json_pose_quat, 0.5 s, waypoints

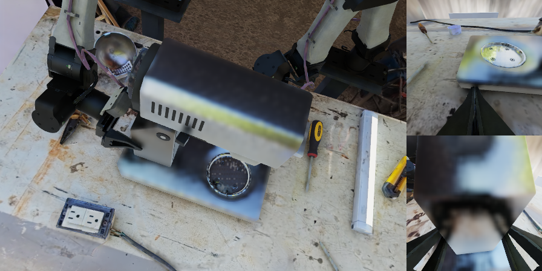R 442 -140 98, 6 98 -20, 100 -6 2, 77. L 334 124 18, 91 12 -39, 12 -99 -2, 0. Camera 719 -1 761, -43 -2 -90, -32 94 13
{"right": {"position": [0.442, -0.140, 0.098], "rotation": [0.427, -0.561, -0.536, -0.464], "gripper": 0.077}, "left": {"position": [0.334, 0.124, 0.018], "rotation": [0.042, -0.833, -0.044, -0.550], "gripper": 0.000}}

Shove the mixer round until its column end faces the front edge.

{"right": {"position": [0.443, -0.141, 0.099], "gripper": 0.044}, "left": {"position": [0.331, 0.127, 0.018]}}
